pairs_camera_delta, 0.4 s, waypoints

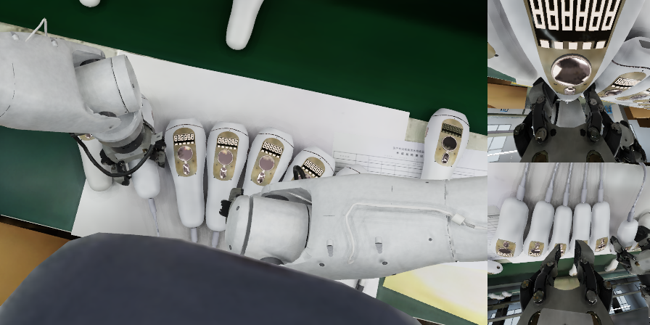R 6 74 863, -12 -1 99, -98 -16 -12, 25. L -175 6 938, 7 40 91, 95 -29 6, 54. Camera 974, 0 -16 -99

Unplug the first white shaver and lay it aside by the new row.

R: position x=-21 y=+13 z=+6 rotation rx=+3.0 ry=-2.1 rz=-16.9 grip=-1 | L: position x=+0 y=-2 z=-1 rotation rx=+0.1 ry=+0.0 rz=+0.0 grip=-14
